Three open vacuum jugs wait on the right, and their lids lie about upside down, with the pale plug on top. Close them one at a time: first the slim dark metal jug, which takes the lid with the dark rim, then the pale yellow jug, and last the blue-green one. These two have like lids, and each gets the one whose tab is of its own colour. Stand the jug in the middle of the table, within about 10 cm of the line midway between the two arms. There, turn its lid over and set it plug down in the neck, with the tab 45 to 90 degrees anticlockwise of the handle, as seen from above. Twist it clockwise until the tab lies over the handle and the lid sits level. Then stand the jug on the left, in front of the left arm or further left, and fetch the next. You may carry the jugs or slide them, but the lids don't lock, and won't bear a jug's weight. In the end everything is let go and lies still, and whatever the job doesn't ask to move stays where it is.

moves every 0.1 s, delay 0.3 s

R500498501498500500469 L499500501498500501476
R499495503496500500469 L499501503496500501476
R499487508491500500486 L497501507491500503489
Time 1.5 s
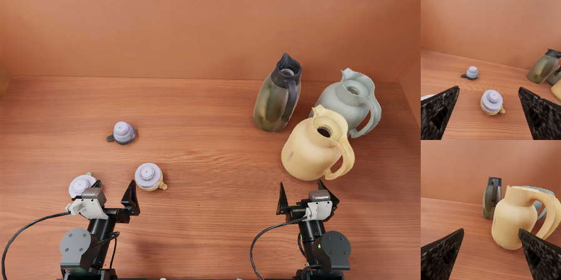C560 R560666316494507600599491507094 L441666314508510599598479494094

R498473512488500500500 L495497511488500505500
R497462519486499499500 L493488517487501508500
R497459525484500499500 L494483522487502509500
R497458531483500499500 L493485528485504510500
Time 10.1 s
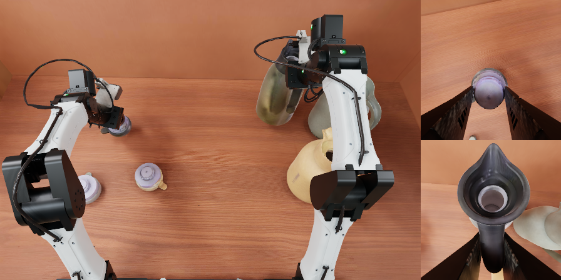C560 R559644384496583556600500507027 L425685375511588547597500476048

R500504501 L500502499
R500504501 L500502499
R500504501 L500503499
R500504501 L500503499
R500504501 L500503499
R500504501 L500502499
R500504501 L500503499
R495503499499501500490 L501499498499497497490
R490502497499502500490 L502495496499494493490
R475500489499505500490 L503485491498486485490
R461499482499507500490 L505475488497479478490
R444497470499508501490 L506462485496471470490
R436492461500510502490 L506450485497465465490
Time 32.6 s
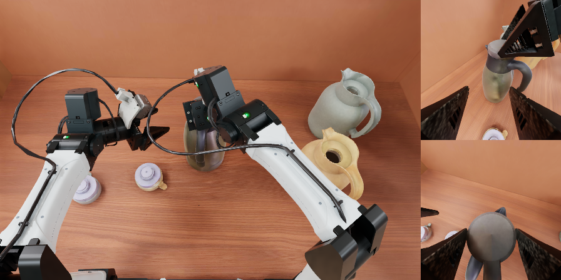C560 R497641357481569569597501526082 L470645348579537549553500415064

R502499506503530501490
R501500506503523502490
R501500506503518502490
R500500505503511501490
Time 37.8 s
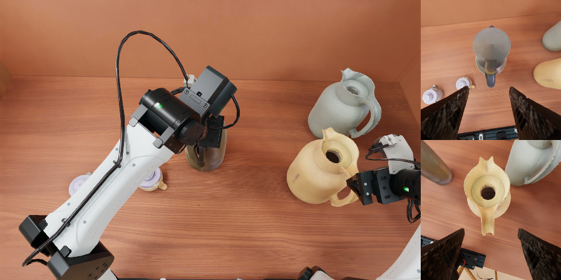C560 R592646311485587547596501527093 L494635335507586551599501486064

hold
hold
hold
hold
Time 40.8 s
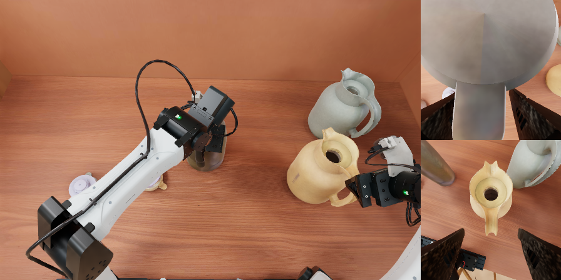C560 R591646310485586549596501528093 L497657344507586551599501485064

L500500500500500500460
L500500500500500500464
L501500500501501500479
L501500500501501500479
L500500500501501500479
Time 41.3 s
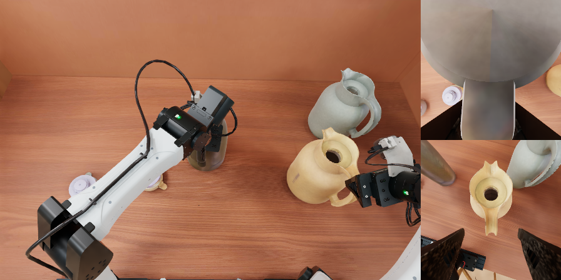C560 R591646310485586549596501528093 L496657344507586550599501485028

L500497500
L501493500
L501484500
L501475500
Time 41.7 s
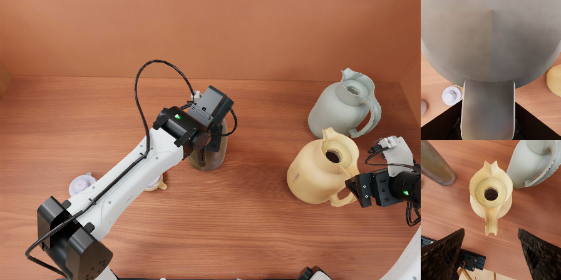C560 R591646310485586549596501528093 L496657344507586550599501485028

L502465502
L502457504504500498490
L503457506506500497490
L504456508509499495490
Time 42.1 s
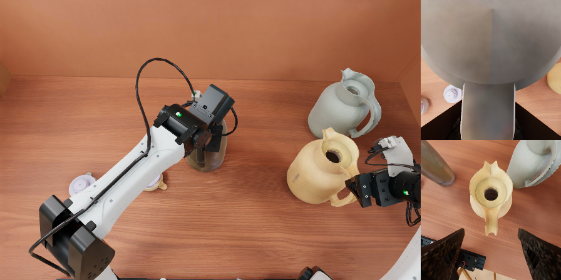C560 R591646310485586549596501528093 L496656342505589546599503484028

L503458510511499495490
L503459510512499494490
L502460510512499494490
L502460510512499494490
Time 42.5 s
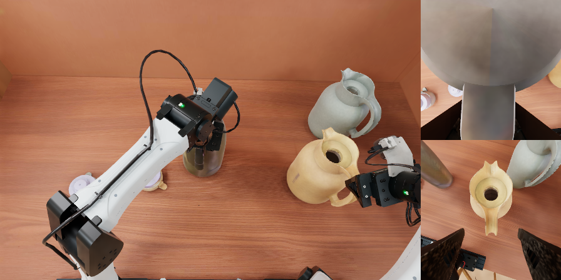C560 R591646310485586549596501528093 L496655341503591541598504483028

L502460510512499494490
L502460510512498494490
L501462509511498495490
L500469507510498496490
L497478504507498498490
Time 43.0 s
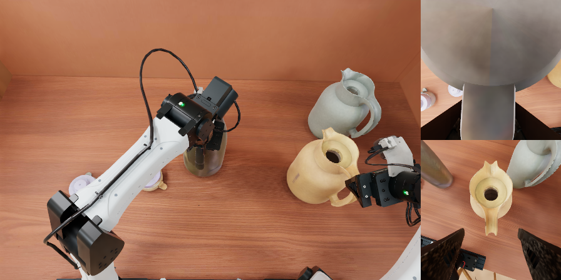C560 R591646310485586549596501528093 L496653342505590542598503483028

L496485501505498499490
L497486501504499499490
L498487500504499498490
L499489499503499498490
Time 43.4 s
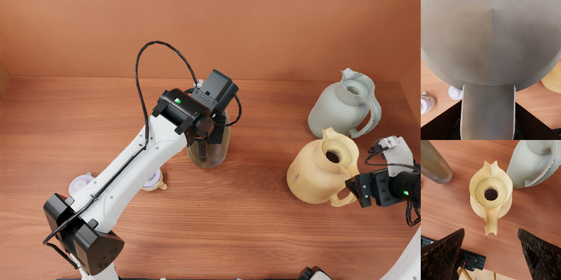C560 R591646310485586549596501528093 L497649344506588547599502483028

L499493499
hold
L501503501
L501504501
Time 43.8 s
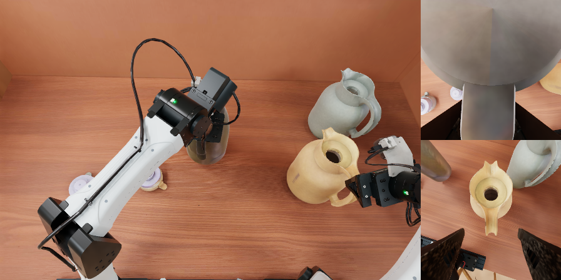C560 R591646310485586549596501528093 L496645343507586550599501484028

L501504501
L501504501
L501503501
L501503501
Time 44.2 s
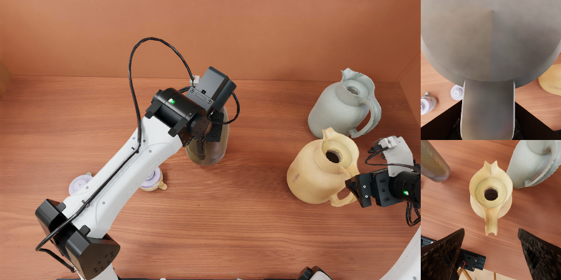C560 R591646310485586549596501528093 L496645343507586550599501484028

L496502504
L491501506500498500490
L475500514499495500490
L461498520499493501490
L446495524499491501490
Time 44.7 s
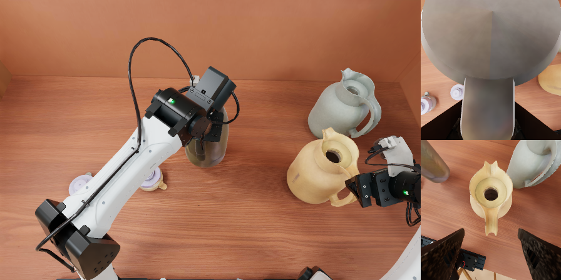C560 R591646310485586549596501528093 L495644344507586550599501486028

L438493526500490502490
L435494522499491501490
L435495518498492501490
L436497513498493501490
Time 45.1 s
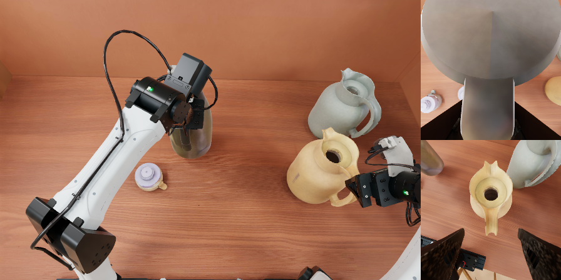C560 R591646310485586549596501528093 L479643353500586552600500500028

L437498510498493500490
L438501507498493499490
L437501505498492499490
L437502503499491499490
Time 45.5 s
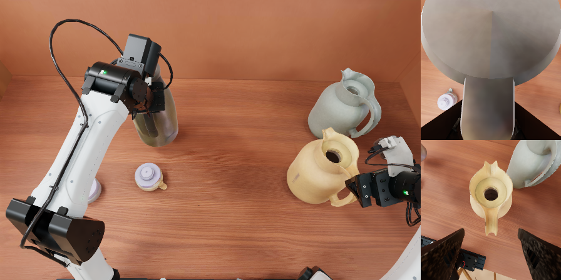C560 R591646310485586549596501528093 L454641360490585551599502516028

L437502502499491499490
L437505501499490498490
L437507501499490498490
L437511501499490498490
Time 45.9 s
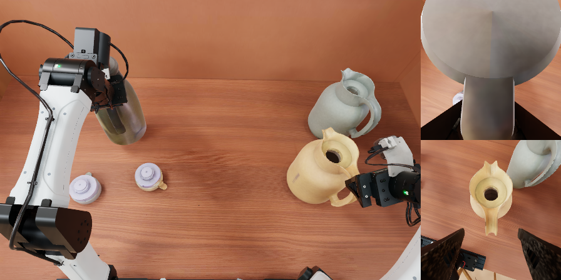C560 R591646310485586549596501528093 L429641361481586548594503533028

L437516502498490498490
L438520502498491497490
L440522501497492496490
L449523502498495496490
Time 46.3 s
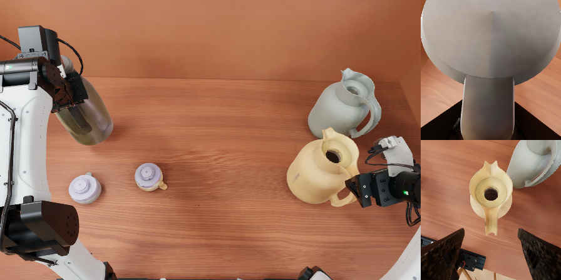C560 R591646310485586549596501528093 L404640359471584546587503550028

L458522503498498497490
L475524505499501496490
L488527508499504496490
L499530509499505495490
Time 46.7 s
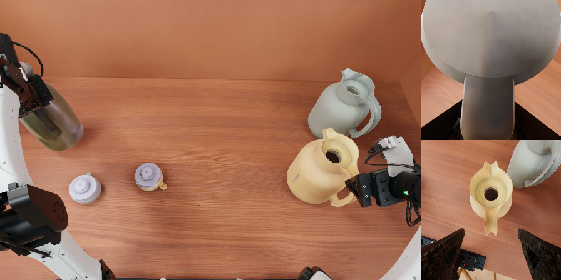C560 R591646310485586549596501528093 L382644356465585540578504562027

L507539506496506494490
L510542500494506493490
L510537499495505494490
L509527499497505495490
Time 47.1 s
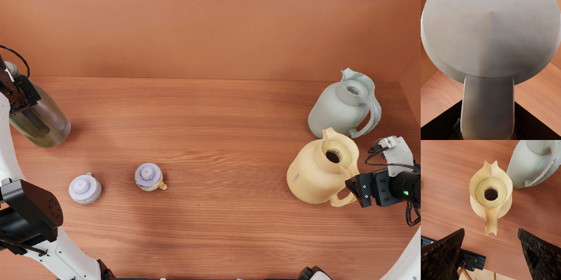C560 R591646310485586549596501528093 L377647358463582542577503563027

L508521499499505496490
L509519497500505496490
L511517495500504496490
L512515492500504497490
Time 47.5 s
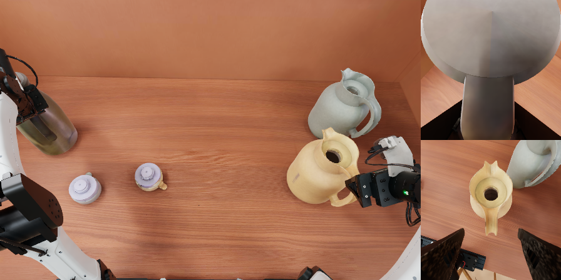C560 R591646310485586549596501528093 L377655359464584540578503562027

L512516491500504497490
L512517491500504496490
L511518492499504496490
L510517494498504496490
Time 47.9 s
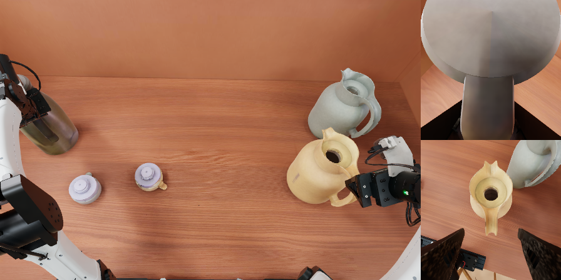C560 R591646310485586549596501528093 L377657358463582543578502562027

L510517495497504495490
L510517496496504495490
L509517496497504495490
L509517496497504495490
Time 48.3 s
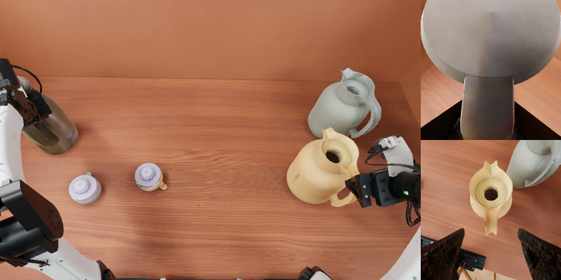C560 R591646310485586549596501528093 L378657357462581544578502562027

L509517496496504495490
L508516497496504495490
L508516498496503496490
L507516498496502496490
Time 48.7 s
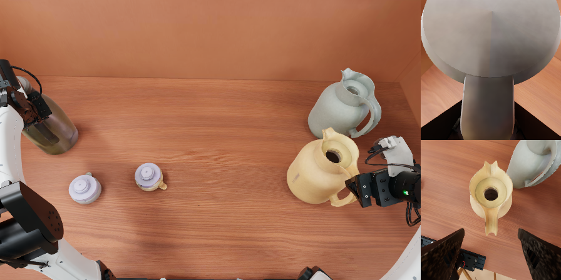C560 R591646310485586549596501528093 L378657357463581545578502562027

L506515499496502496490
L505515499497501496490
L505514499497501496490
L505514499497501496490
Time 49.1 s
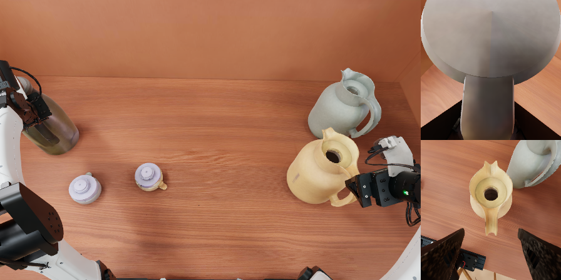C560 R591646310485586549596501528093 L378657357464581546579501561027

L504514499497501497490
L504513499497501497490
L503513499497500497490
L503511498497500497540
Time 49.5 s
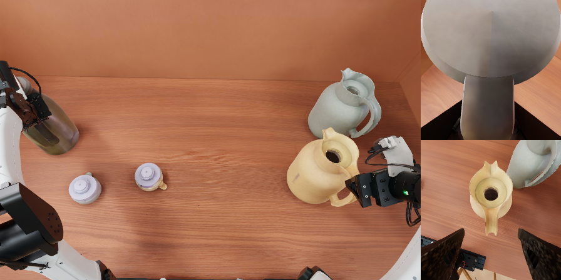C560 R591646310485586549596501528093 L378657357464581546580501560027

L503510499497500497540
L503498496498499498531
L500482496500498502505
L505467490501498503500
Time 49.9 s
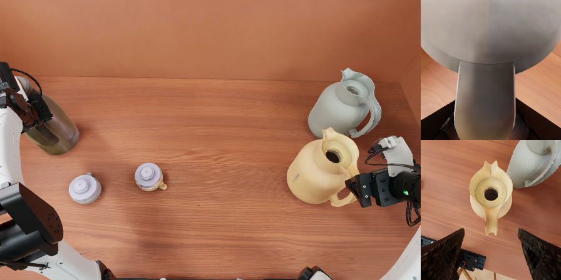C560 R591646310485586549596501528093 L381660355469584544581499559065

L509450487504498505500
L523449485505500507500
L533454484505502508500
L547480483501504507500
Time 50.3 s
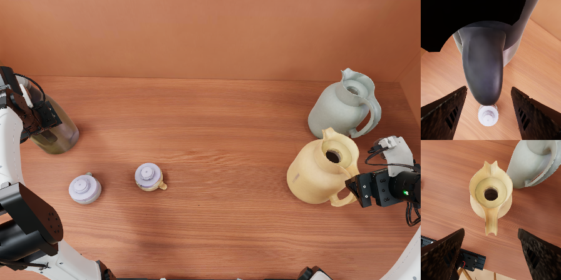C560 R591646310485586549596501528093 L385661349474589536581500558070

L553509480495505505500
L556528481493507504500
L555531483495508504500
L554528485498508504500
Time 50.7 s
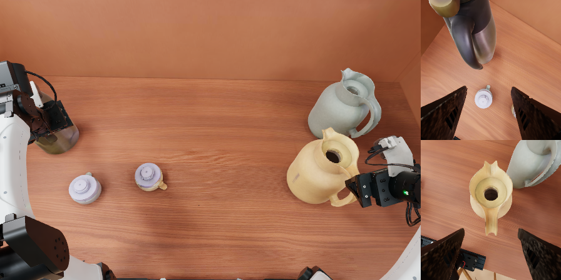C560 R591646310485586549596501528093 L403654343478589540587500549070

L554525486501509504500
L554527487503509504500
L554528486503510503500
L550526487504509503500
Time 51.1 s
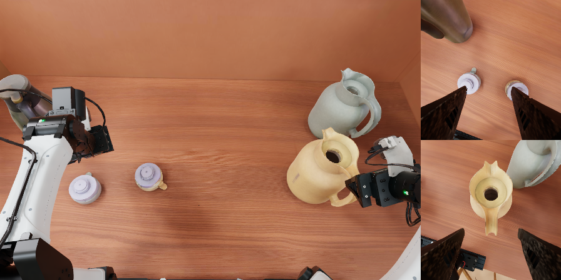C560 R591646310485586549596501528093 L427669335487593534594501533070

L546523489505508502500
L532514494506505502500
L520507498506502503500
L506497505507498503500
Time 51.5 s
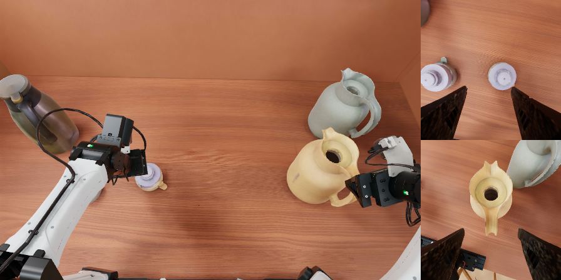C560 R591646310485586549596501528093 L449683328496594534599499515070

L499492509507497503500
L495490511507496504500
L495490511507496504500
L495490511507496504500
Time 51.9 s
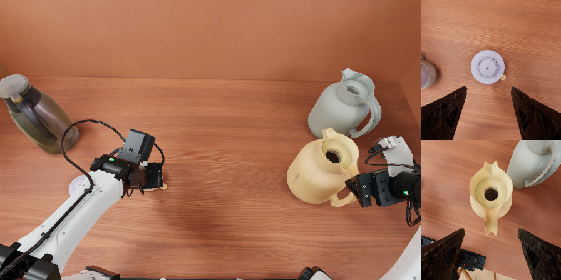C560 R591646310485586549596501528093 L455687325498594534599498510070

L494490511507496504500
L494491509505497504500
L495493507504498503500
L498494505503499502500
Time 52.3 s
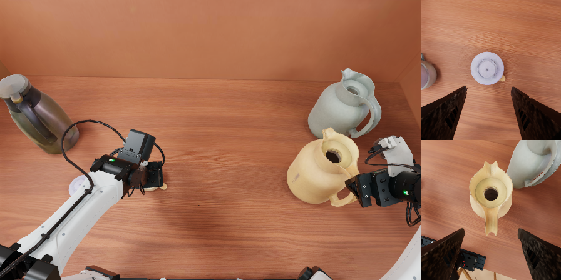C560 R591646310485586549596501528093 L455686326497593536599498512070

L500495504
L501496503
L501496503
L501497503
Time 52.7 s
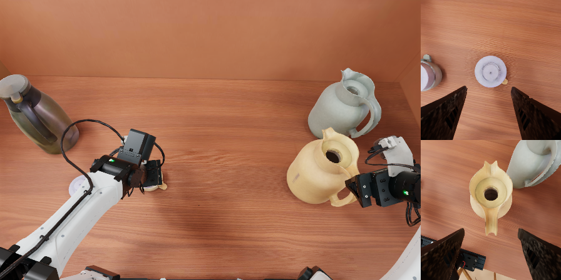C560 R591646310485586549596501528093 L453685327493592538599501514070

L501497503
L501497503
L501498502
hold
